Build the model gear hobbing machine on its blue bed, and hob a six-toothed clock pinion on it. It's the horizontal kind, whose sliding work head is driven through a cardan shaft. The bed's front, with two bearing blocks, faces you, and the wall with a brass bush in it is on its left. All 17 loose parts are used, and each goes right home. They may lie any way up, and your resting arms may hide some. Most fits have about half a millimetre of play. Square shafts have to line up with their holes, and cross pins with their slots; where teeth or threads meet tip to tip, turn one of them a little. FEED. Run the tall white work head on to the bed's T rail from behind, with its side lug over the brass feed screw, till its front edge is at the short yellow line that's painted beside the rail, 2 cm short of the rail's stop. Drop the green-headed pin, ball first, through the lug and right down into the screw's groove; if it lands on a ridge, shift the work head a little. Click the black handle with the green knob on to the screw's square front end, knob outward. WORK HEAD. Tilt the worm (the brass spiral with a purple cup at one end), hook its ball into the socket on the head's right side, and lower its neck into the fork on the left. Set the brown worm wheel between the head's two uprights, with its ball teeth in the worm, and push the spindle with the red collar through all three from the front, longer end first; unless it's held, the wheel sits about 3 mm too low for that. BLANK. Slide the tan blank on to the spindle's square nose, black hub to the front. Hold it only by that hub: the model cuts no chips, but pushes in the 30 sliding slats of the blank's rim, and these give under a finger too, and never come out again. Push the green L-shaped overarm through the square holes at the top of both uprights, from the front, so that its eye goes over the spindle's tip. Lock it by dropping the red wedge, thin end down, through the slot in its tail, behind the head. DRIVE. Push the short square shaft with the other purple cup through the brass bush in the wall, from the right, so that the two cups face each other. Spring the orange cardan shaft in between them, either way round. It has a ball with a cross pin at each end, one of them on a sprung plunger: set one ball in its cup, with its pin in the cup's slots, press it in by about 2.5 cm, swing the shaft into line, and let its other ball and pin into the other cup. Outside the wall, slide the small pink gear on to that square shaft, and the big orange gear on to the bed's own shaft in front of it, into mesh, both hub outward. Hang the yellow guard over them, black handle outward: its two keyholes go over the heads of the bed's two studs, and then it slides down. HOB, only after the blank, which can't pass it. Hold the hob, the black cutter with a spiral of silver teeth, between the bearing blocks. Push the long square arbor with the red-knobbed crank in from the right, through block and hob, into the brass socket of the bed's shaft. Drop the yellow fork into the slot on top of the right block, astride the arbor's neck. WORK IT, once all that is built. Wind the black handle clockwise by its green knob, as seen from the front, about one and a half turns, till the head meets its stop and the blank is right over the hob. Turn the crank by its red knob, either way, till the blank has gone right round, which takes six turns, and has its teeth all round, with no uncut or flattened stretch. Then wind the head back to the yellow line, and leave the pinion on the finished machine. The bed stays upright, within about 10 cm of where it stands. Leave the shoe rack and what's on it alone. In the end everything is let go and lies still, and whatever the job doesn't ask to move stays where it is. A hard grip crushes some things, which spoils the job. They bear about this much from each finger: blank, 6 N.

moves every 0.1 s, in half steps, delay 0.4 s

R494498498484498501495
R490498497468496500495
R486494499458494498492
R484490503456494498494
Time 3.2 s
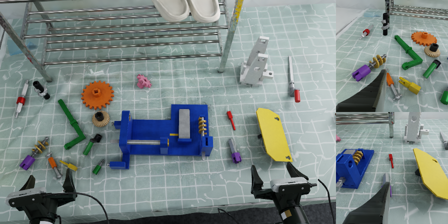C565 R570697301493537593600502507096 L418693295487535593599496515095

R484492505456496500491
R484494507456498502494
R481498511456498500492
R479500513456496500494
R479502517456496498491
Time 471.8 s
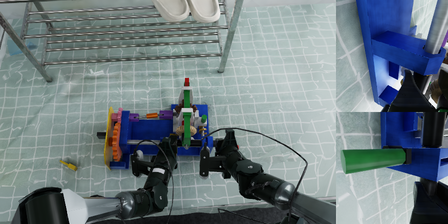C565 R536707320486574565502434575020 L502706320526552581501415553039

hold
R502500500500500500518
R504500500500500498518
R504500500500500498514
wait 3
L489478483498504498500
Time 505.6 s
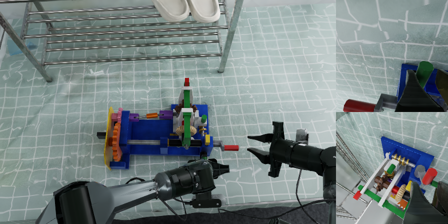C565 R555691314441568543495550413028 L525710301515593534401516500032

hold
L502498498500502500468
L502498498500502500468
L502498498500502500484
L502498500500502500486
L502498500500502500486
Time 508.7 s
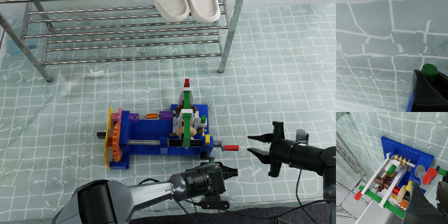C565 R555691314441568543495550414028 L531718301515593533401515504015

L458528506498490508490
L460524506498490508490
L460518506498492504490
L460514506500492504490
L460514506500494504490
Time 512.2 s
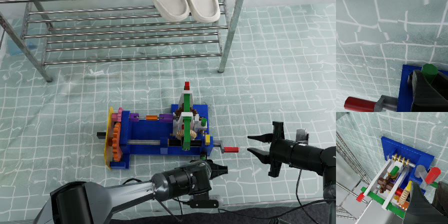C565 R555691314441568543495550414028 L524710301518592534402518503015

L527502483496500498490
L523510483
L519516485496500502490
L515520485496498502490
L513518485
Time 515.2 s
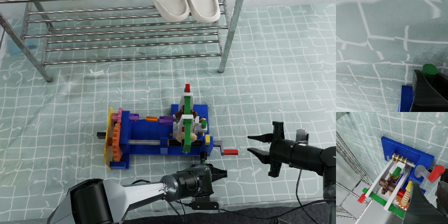C565 R555691314441568543495550414028 L525723301515593534401515503015

L482476503
L484470503500498496490
L488476501
L490484499
L492488496500498498490
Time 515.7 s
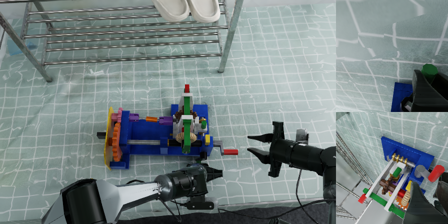C565 R555691314441568543495550414028 L522722302515593534401515503015

L492488496
L492488498
L492488498
L490488497
L490488497
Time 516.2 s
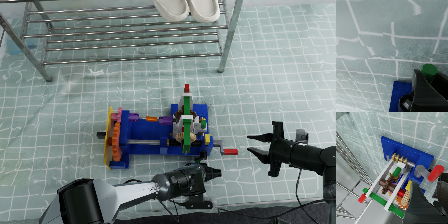C565 R555691314441568543495550414028 L521721301516593534401516503015

L490488497
L492488498
L494490498
L494490498
L494490498
L494492498
L496492498
L496492498
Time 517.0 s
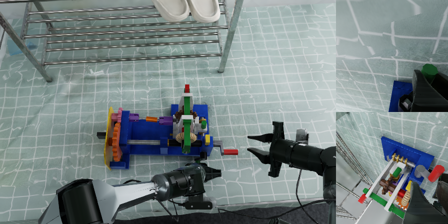C565 R555691314441568543495550414028 L521721301517593534401517503015

R484522493500494502500 L496492498
R469542486500490504500 L496492498
R473540487500492504500 L496492498
R475544489498494504500 L496492498
R477544489 L496492498
R475546487496498504500 L496492498
R478542495 L496492498
R482536501 L496492498
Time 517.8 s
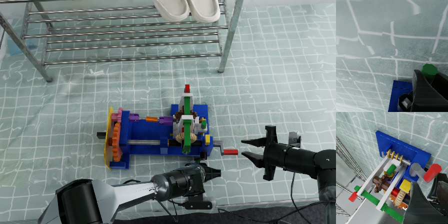C565 R551694312438567541500552414028 L521721301517593534401517503015

R486530505 L496492498
R488526505 L496492498
R490526503 L496492498
R490526501 L496494498
R490526501 L496492498
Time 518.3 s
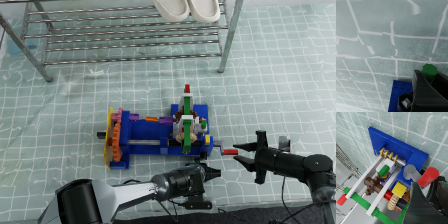C565 R546700311437566540501552415028 L521721301517593534401517503015

R494520500494504502500 L496492498
R500514500494504502500 L496492498
R502512496494504502500 L496494498
R502512496494504502500 L496494498
R500512496494504502500 L496492498
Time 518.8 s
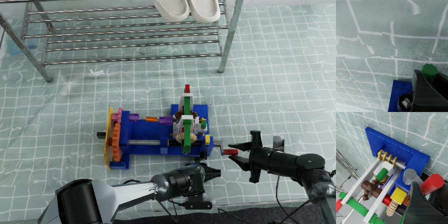C565 R544703312436566539501552414028 L521721301517593534401517503015

R500512496494504502500 L496492498
R500512496494504502500 L496494498
R502510496494502502500 L496494498
R500506498 L496492498
L496492498
L496494498
L496494498
L496492498
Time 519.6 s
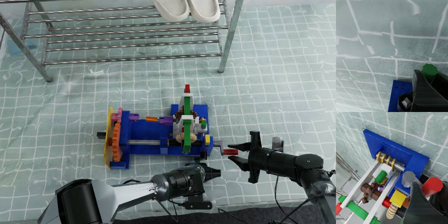C565 R544704312437567539499550413028 L521721301517593534401517503015

R500500498500500500472 L496494498
R500500498500500500472 L496494498
R500500498500500500485 L496494498
R500500500502500498485 L496494498
R500500500502500498485 L496494498
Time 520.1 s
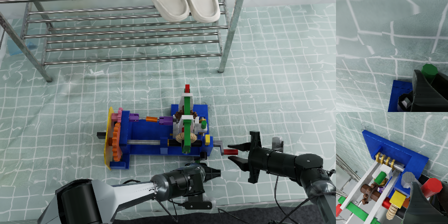C565 R544705312436567539499549413022 L521721301517593534401517503015

L496492498
L496494498
L496494498
L496494498
L496494498
L496494498
L496494498
L496494498
R508470528506504500490 L496494498
R515442555512508499490 L496494498
R516448567508508498490 L496494498
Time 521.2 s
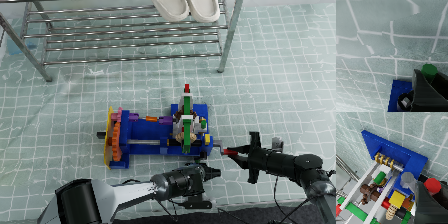C565 R544705312437567539498549413016 L521721301517593534401517503015

R516464575504508496490 L496494498
R514494567500506496490 L496494498
R513510565498504496490 L496494498
R509536551496502496490 L496494498
R506556536494498496490 L496494498
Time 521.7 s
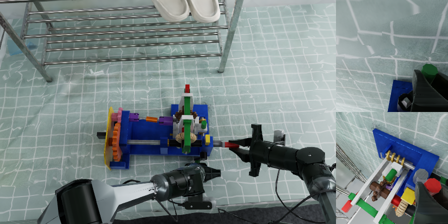C565 R544700317437566541498551414016 L521721301517593534401517503015

R501568514492496496490 L496494498
R498578496490492497490 L498494498
R493576474492490498490 L498494498
R488572455492488500490 L496494498
R485550445498488502490 L496494498
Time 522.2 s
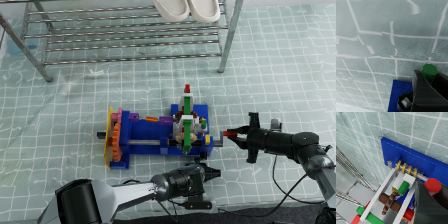C565 R544704326438567540498549413016 L521721301517593534401517503015

R481530441502488506490 L498494498
R481510443504488506490 L498494498
R479498437504488508490 L498494498
R481478439502490508490 L498494498
R481462445502492508490 L498494498
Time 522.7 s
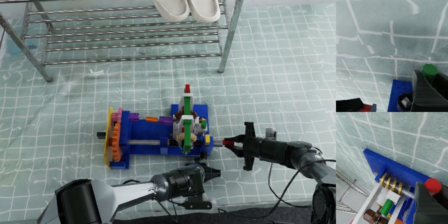C565 R544715323437569537499547412016 L521721301517593534401517503015

R486442463504494508490 L498494498
R491428483506496508490 L498496498
R496420504506498506490 L498494498
R501418522508502504490 L498494498
R508428544506506500490 L498496498
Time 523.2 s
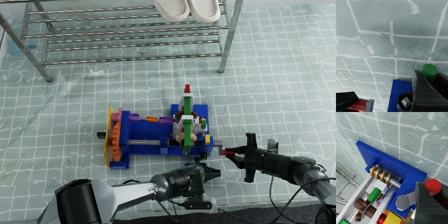C565 R544713314437567539499549413016 L521721301517593534401517503015

R513440561506508498490 L498494498
R516464567502508496490 L498494498
R517486563498506496490 L498496498
R513504561498504498490 L498496498
R511520561498502496490 L498494498
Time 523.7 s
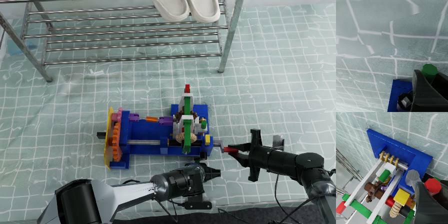C565 R544702315437566541498552414016 L521721301517593534401517503015

R508544544496500496490 L498494498
R505564528494498496490 L498496498
R500572504492494496490 L498496498
R495580486490492497490 L498494498
R490574463492488500490 L498496498
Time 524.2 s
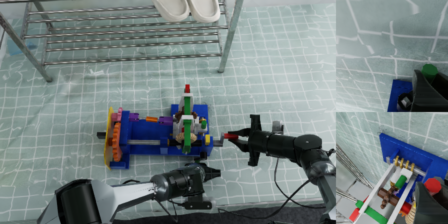C565 R544701324437567539498549413016 L521721301517593534401517503015

R487566449494488502490 L498496498
R483540443500486504490 L498494498
R481518443504488506490 L498496498
R481504439502490506490 L498496498
R480492433500490508490 L498496498
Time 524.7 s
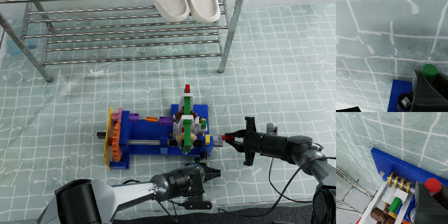C565 R544714325438569537498546411016 L521721301517593534401517503015

R481472441502490508490 L498494498
R482454453504492508490 L498494498
R487436473504494508490 L498496498
R492424492506498506490 L498496498
R497420514508500504490 L498496498
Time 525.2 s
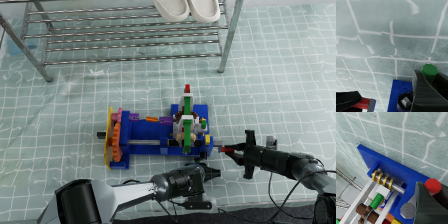C565 R544715317437567539498549413016 L521721301517593534401517503015

R504418532508504504490 L498496498
R509432551506506500490 L498496498
R516444567506508498490 L498494498
R516472569504506496490 L498496498
R517494565500504496490 L498496498
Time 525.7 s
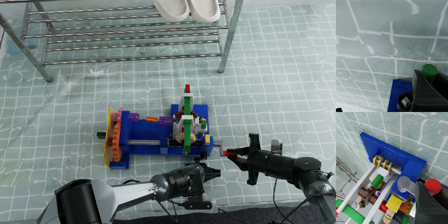C565 R544706312437567540499550413016 L521721301517593534401517503015

R513514561498502496490 L498496498
R511530557496502496490 L498496498
R506552538494500496490 L498496498
R503568518492496496490 L498496498
R498576494492492496490 L498496498
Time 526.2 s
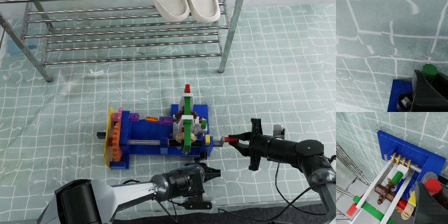C565 R544700321437567540498550414016 L521721301517593534401517503015

R493578476492490498490 L498496498
R486568455494488500490 L498496498
R481556443494486504490 L498496498
R481532441500486506490 L498496498
R481512443504488506490 L498496498
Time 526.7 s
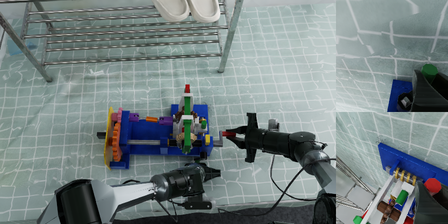C565 R544709327438568538498548412016 L521721301517593534401517503015

R479498437502490506490 L498494498
R479482435502490508490 L498496498
R483460449504492508490 L498496498
R486442463506492508490 L498496498
R491430483506496508490 L498496498
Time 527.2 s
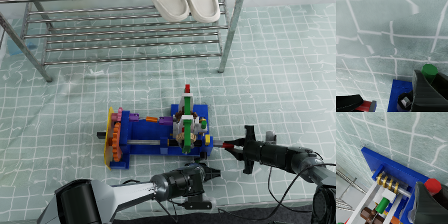C565 R544716320437568538498548412016 L521721301517593534401517503015

R494420500508498506490 L498496498
R501420522508502504490 L498496498
R506422540508504502490 L498496498
R511438557506506500490 L498496498
R515456563504508498490 L498496498
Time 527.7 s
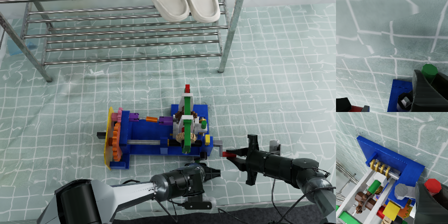C565 R544709312437567539498550413016 L521721301517593534401517503015

R513478549500508498490 L498496498
R512488545500506498490 L498496498
R510494543 L498496498
R508498540500504500490 L498496498
R508502536 L498496498
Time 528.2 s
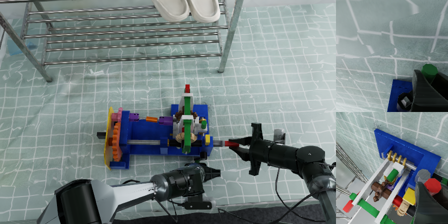C565 R544700317437566541498551414016 L521721301517593534401517503015

R505502524500502500490 L498496498
R499500512500500500490 L498496498
R496498504498498500490 L498496498
R494498502498496502490 L498496498
R496498502 L498496498
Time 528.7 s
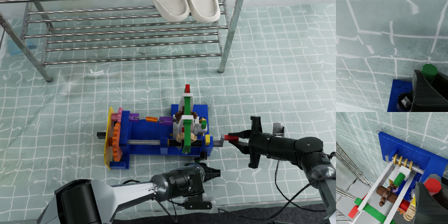C565 R544700322437567540498550413016 L521721301517593534401517503015

R498500504 L498496498
R498500504 L498496498
R498500504 L498496498
R498500504 L498496498
R498500504 L498496498
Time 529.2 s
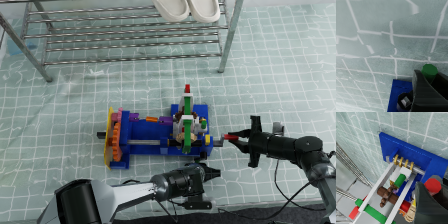C565 R544700322437567540498550413016 L521721301517593534401517503015

L498496498
L498496498
L498496498
L498496498
L498496498
L498496498
L498496498
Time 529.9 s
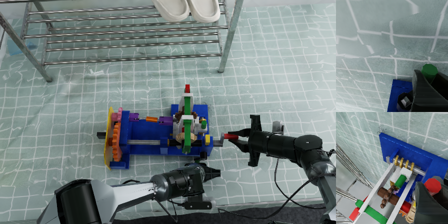C565 R544701323437567539498549413016 L521721301517593534401517503015

R509516521500504498490 L498496498
R520534543500510494490 L498496498
R520532541500510494490 L498496498
R513548523496506494490 L498496498
R508562504494502494490 L498496498
R503572488494500496490 L498496498
R499576472494498496490 L498496498
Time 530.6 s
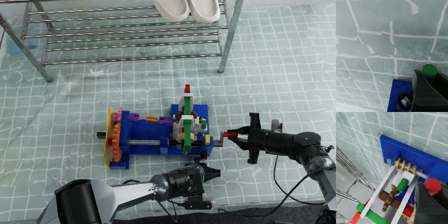C565 R544703326437567538498548412016 L521721301517593534401517503015

R496564456496496498490 L498496498
R491548447498496500490 L498496498
R491528445502496502490 L498496498
R489516439502496502490 L498496498
R488500433498498504490 L498496498
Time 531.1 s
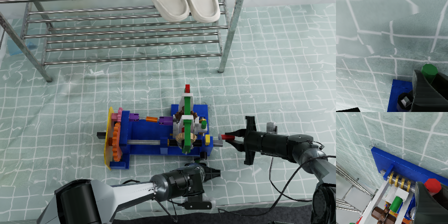C565 R544713326437568536498546411016 L521721301517593534401517503015

R486482433498498506490 L498496498
R489458451502500506490 L498496498
R492440470506502506490 L498496498
R497428490508504506490 L498496498
R500418508510506507490 L498496498
